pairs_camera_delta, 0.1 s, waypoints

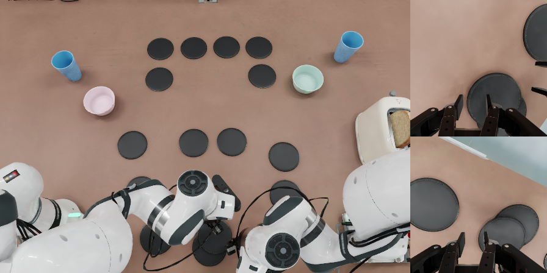R 110 323 917, -14 27 95, -90 36 -23, 36. L 18 282 963, 14 50 86, 57 67 -48, 42. Camera 1032, -2 -36 -93

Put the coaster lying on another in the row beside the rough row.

R: position x=-7 y=+18 z=-1 rotation rx=-0.6 ry=+1.7 rz=-5.1 grip=+1 | L: position x=+0 y=+0 z=+0 rotation rx=-0.2 ry=+0.1 rz=+0.2
